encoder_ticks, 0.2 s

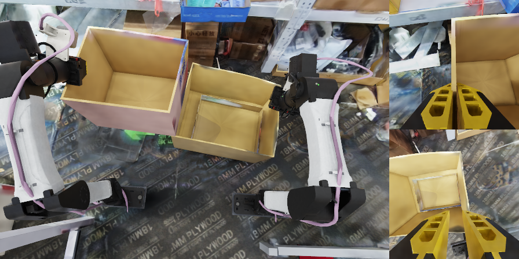R joints 0 88 86 -72 5 15, 324 -282 375, 29 -8 -95, -27 -96 0, 22. L joints 16 83 103 -71 15 17, 342 327 508, 66 -7 -75, -11 -99 0, 4. Camera 7 -5 1042, 30 0 -95, 6 -100 2
2049,3044,3027,1233,2104,2222,22,2233,2991,3220,1240,2215,2246,4

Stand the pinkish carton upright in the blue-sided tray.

1990,3019,3032,1216,2085,2166,22,2154,3009,3250,1229,2159,2167,0
